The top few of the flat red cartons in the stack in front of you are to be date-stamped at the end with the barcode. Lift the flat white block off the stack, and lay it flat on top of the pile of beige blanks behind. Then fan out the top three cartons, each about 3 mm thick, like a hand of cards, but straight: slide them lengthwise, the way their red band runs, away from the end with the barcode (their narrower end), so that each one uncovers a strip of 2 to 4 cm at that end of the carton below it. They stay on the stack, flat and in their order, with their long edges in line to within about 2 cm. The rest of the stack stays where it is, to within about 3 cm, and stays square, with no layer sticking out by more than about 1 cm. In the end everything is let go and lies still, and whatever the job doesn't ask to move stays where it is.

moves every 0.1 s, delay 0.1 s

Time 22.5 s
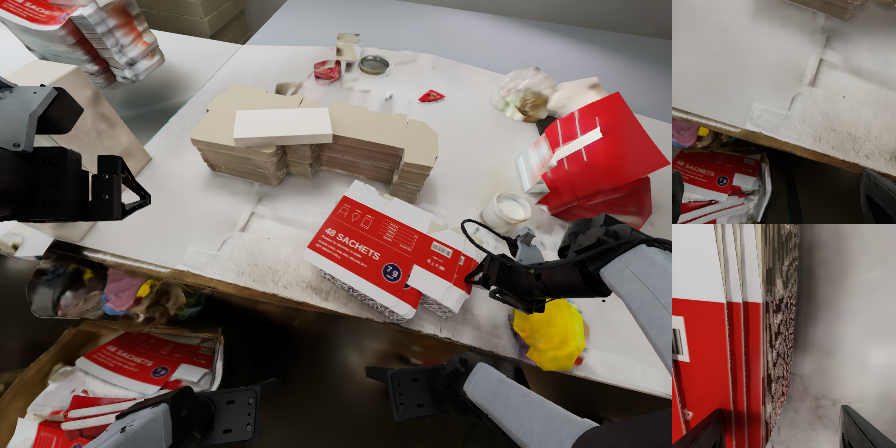C559 R587621284482597519586524455052 L432564296496588547600501507098

R501500497499501500492
R500501497
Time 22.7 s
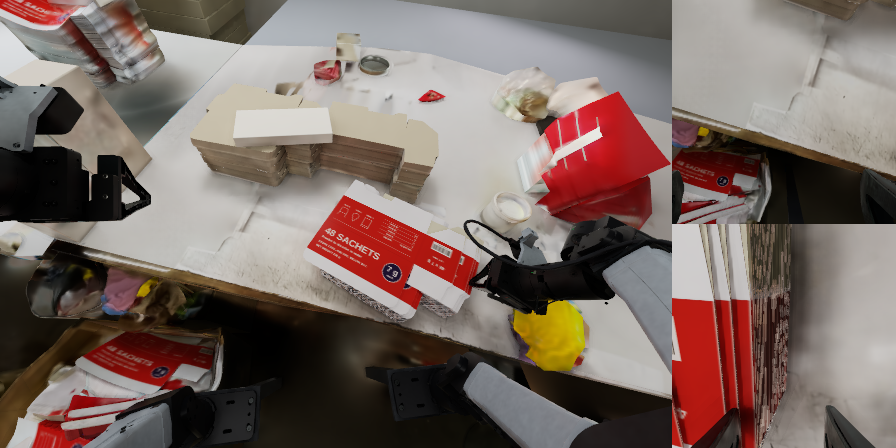C559 R588621284483597519586524455044 L432564296496588547600501507098

R500501497
R500501497
R500500497
R500501497
R499501498
R499500498
R499500498
R499500498
R499501498
R499500498
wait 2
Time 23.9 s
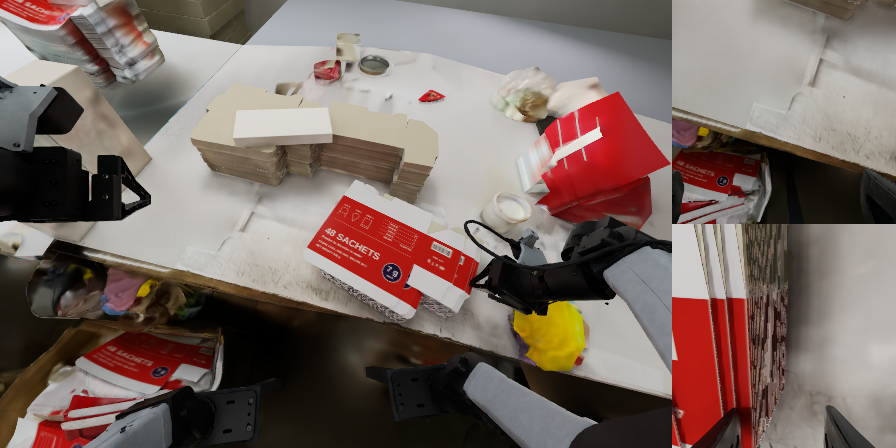C559 R588621284483597518586524454044 L432564296496588547600501507098

hold
hold
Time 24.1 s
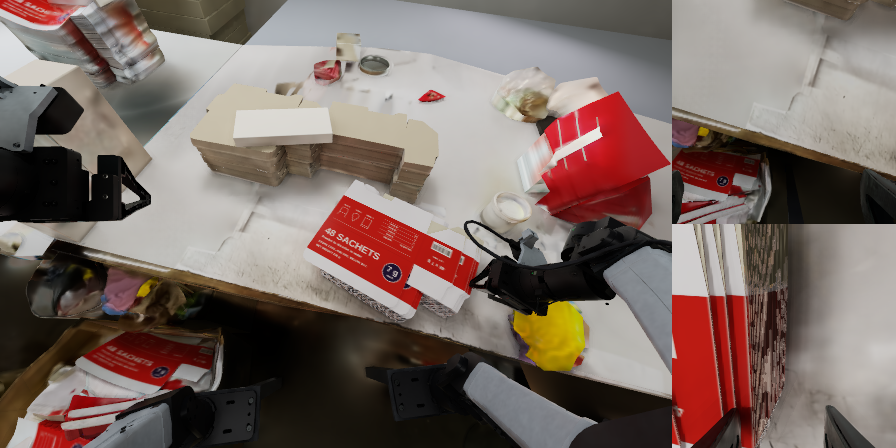C559 R587621283483597518586524454044 L432564296496588547600501507098

hold
R499500501
R497501502500499500500
R498501502500499500507
R498501501500499500507
R498501501
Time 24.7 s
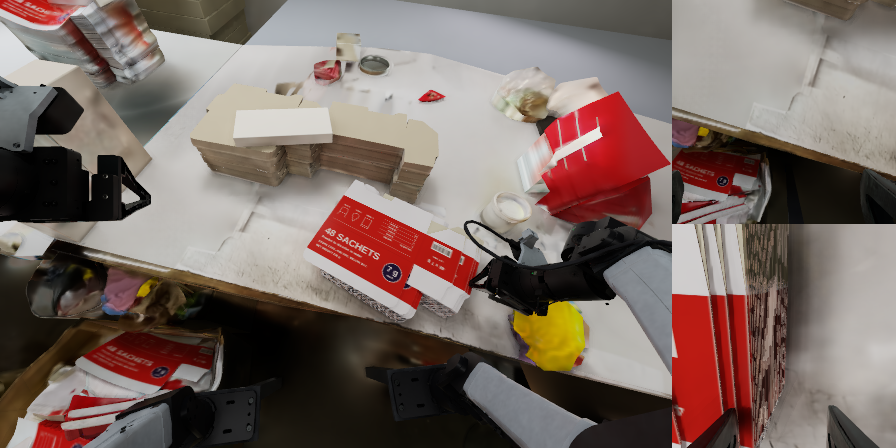C559 R587621283483597518586524454050 L432564296496588547600501507098

R499501501
R498501501
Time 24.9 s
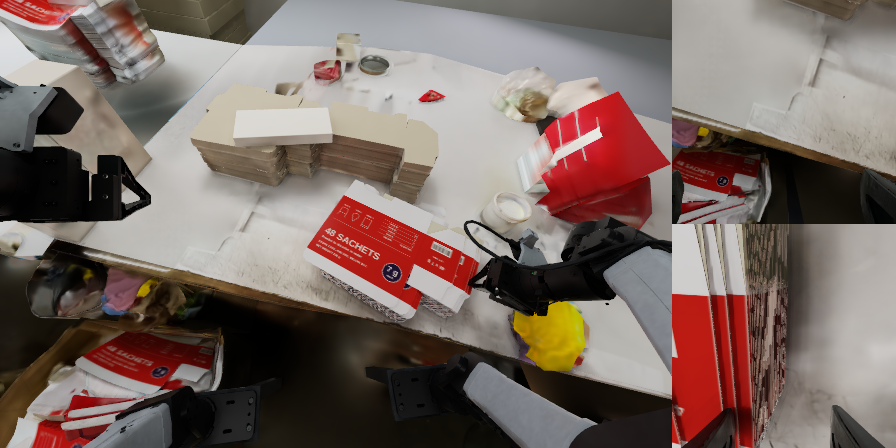C559 R587621284483597518586524455051 L432564296496588547600501507098

R498501501
hold
hold
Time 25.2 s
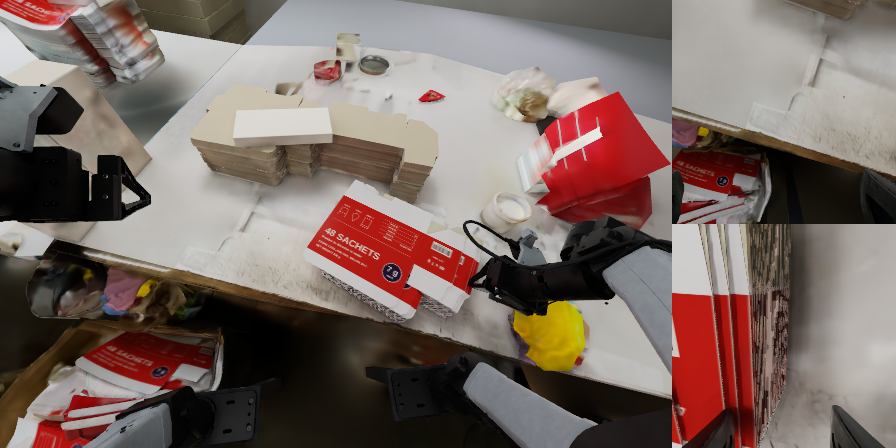C559 R587621284482597518586524455051 L432564296496588547600501507098

hold
hold
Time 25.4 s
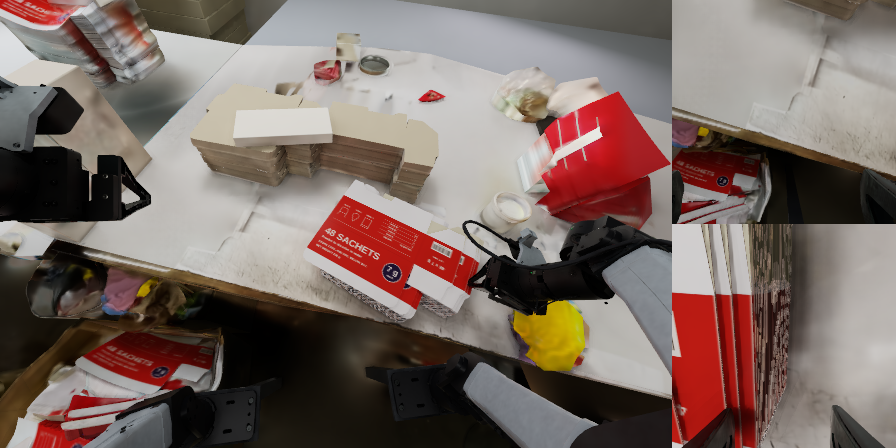C559 R587621284482597518586524455051 L432564296496588547600501507098

R496500507502496499500
R491500513503492498500
R484500517504488498486
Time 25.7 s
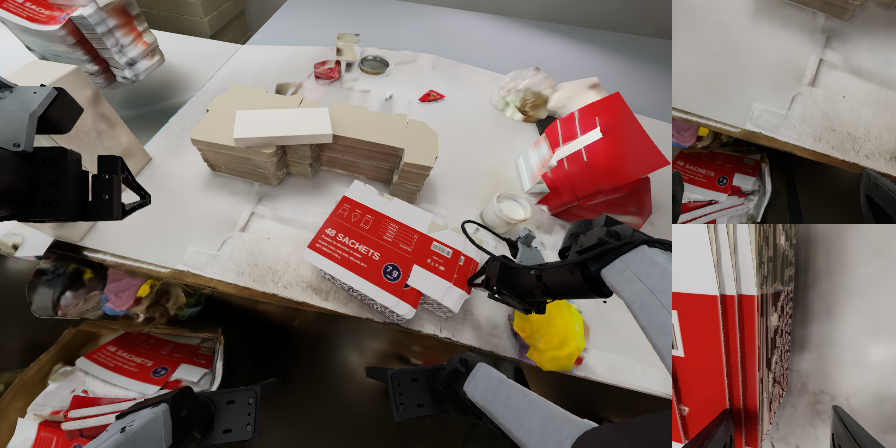C559 R586621285482597518588524459051 L432564296496588547600501507098

R480500519504486498486
R486500514503490498493
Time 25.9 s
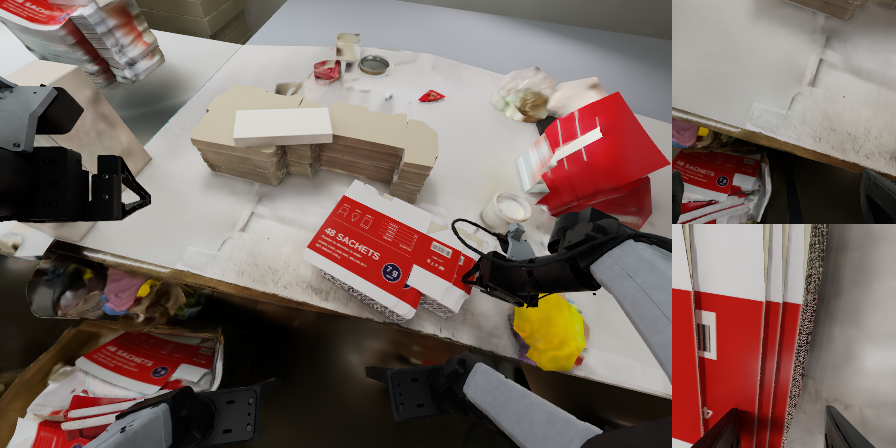C559 R582621287482597518591523467037 L432564296496588547600501507098

R492501509502494499500
R505501495499505503500
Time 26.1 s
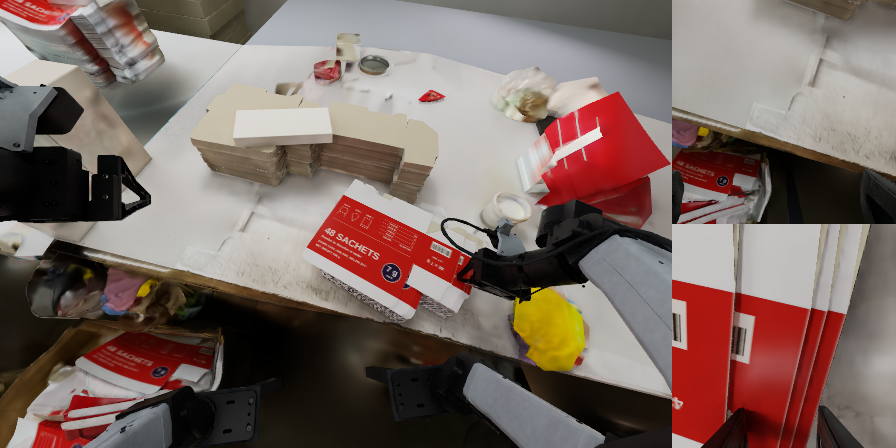C559 R581621288483597516593521470037 L432564296496588547600501507098

R514501483497513505500
R519501480497517506500
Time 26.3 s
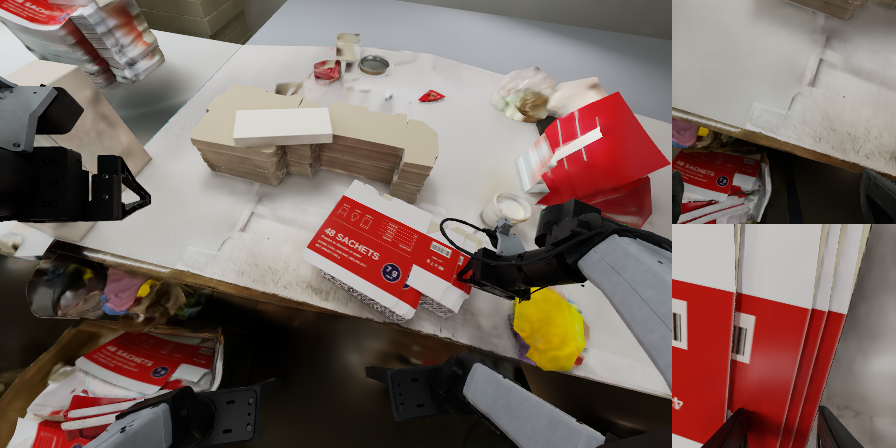C559 R583621287483597517591522466037 L432564296496588547600501507098

R519501479496516505500
R510502488498509503500
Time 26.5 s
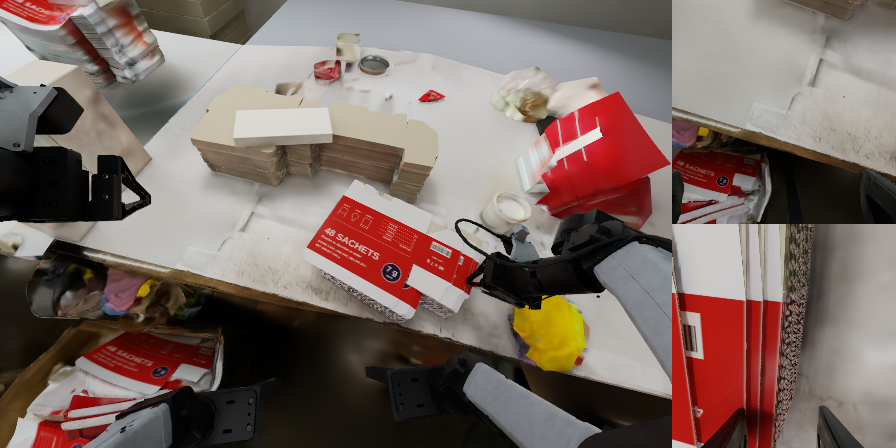C559 R587621284483597518586523455037 L432564296496588547600501507098

R504503495500503502500
R501503499
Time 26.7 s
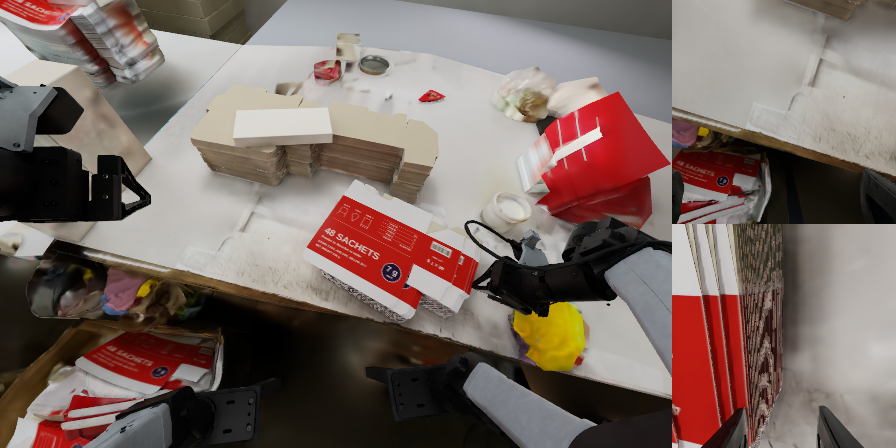C559 R588621283483597518585523453037 L432564296496588547600501507098

R500502500
hold
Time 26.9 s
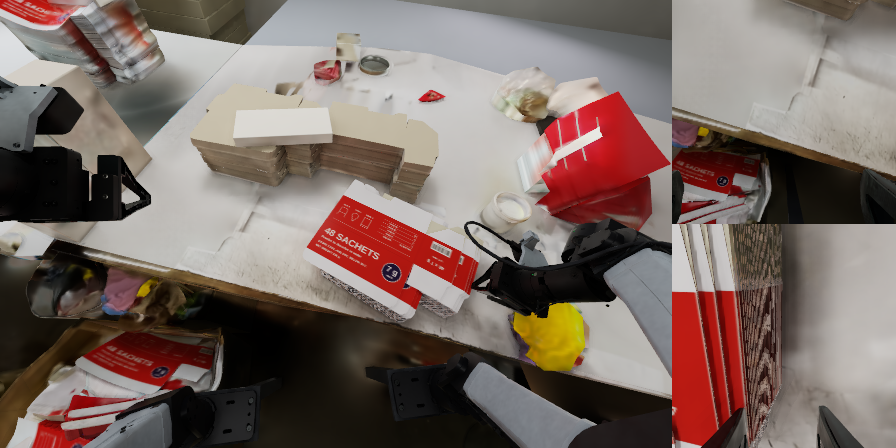C559 R588621283483597518585523453037 L432564296496588547600501507098

hold
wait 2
R501501501501500501512
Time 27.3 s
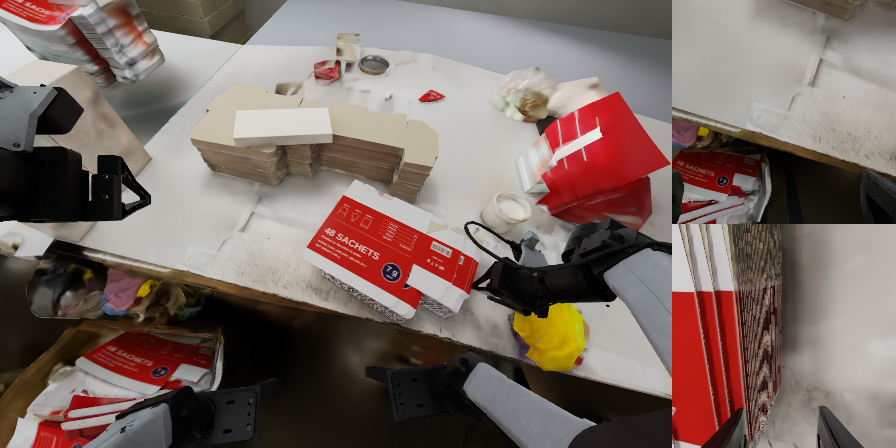C559 R588621283483597518585523453037 L432564296496588547600501507098

R500501501500500501512
R499501501500500501506
